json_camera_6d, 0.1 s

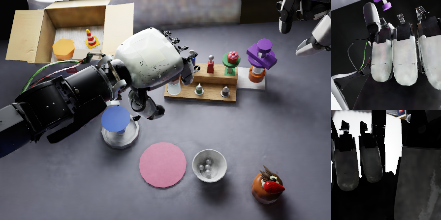R 229 -129 624, -67 58 47, 38 80 -46, 38, tips 40 103 69, 43 40 74, 22 73 5, 37 71 -9, 48 71 -25. L 13 -31 639, 66 59 46, 67 -74 1, 55, tips 43 -112 72, 43 -32 76, 22 -72 11, 34 -72 -3, 47 -70 -18. Camera 712, -8 -47 -88
{"right": {"position": [0.229, -0.129, 0.624], "rotation": [0.645, 0.133, 0.752, 0.375, 0.803, -0.464], "gripper": 0.038, "thumb": [0.040, 0.103, 0.069], "index": [0.043, 0.040, 0.074], "middle": [0.022, 0.073, 0.005], "ring": [0.037, 0.071, -0.009], "little": [0.048, 0.071, -0.025]}, "left": {"position": [0.013, -0.031, 0.639], "rotation": [-0.348, -0.305, 0.887, 0.668, -0.744, 0.006], "gripper": 0.055, "thumb": [0.043, -0.112, 0.072], "index": [0.043, -0.032, 0.076], "middle": [0.022, -0.072, 0.011], "ring": [0.034, -0.072, -0.003], "little": [0.047, -0.070, -0.018]}}

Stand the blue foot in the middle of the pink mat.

{"right": {"position": [0.229, -0.129, 0.624], "rotation": [0.645, 0.133, 0.752, 0.375, 0.803, -0.464], "gripper": 0.044, "thumb": [0.040, 0.102, 0.069], "index": [0.043, 0.041, 0.074], "middle": [0.022, 0.073, 0.005], "ring": [0.037, 0.071, -0.009], "little": [0.048, 0.071, -0.025]}, "left": {"position": [-0.010, -0.018, 0.639], "rotation": [-0.314, -0.372, 0.874, 0.722, -0.691, -0.035], "gripper": 0.073, "thumb": [0.042, -0.116, 0.073], "index": [0.043, -0.029, 0.076], "middle": [0.022, -0.072, 0.011], "ring": [0.034, -0.072, -0.003], "little": [0.047, -0.070, -0.018]}}
